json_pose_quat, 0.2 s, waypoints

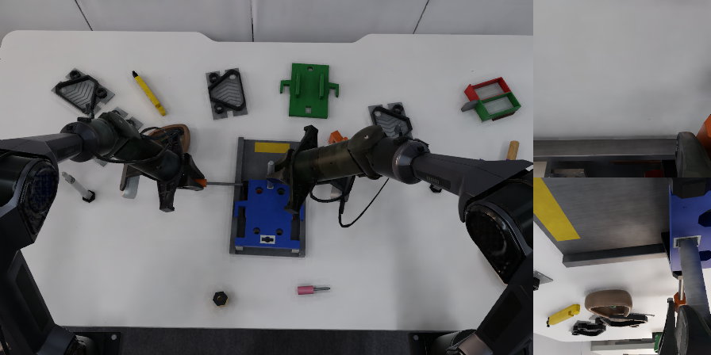R 317 -20 108, 17 65 -74, -97 25 0, 11. L 327 140 50, -3 -51 -86, 100 -5 -1, 16. Camera -1 1 858, 38 0 -92, -1 -100 0
{"right": {"position": [0.317, -0.020, 0.108], "rotation": [0.284, -0.569, 0.739, 0.221], "gripper": 0.011}, "left": {"position": [0.327, 0.140, 0.050], "rotation": [0.181, 0.696, 0.667, -0.195], "gripper": 0.016}}

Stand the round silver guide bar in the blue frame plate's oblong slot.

{"right": {"position": [0.318, -0.019, 0.106], "rotation": [0.286, -0.569, 0.739, 0.220], "gripper": 0.000}, "left": {"gripper": 0.000}}
